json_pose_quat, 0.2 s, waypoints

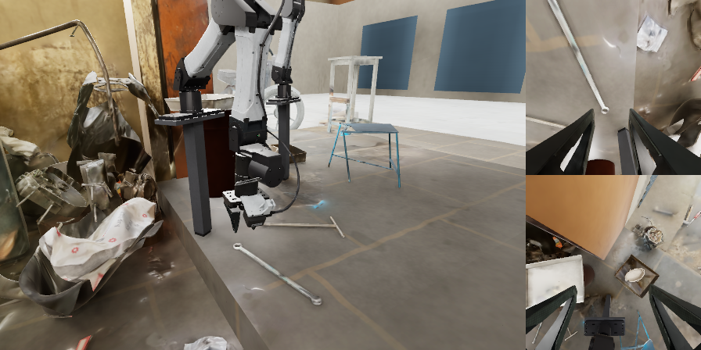R 273 -349 696, 48 0 -88, 2 -100 1, 98. L -237 408 134, 7 2 -100, 57 82 6, 47. Camera -615 963 495, 47 -82 -32, -87 -50 -2
{"right": {"position": [0.273, -0.349, 0.696], "rotation": [0.001, 0.969, 0.010, 0.248], "gripper": 0.098}, "left": {"position": [-0.237, 0.408, 0.134], "rotation": [0.032, 0.300, 0.953, 0.022], "gripper": 0.047}}

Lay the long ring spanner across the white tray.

{"left": {"position": [-0.268, 0.402, 0.114], "rotation": [0.015, 0.243, 0.970, 0.015], "gripper": 0.046}}
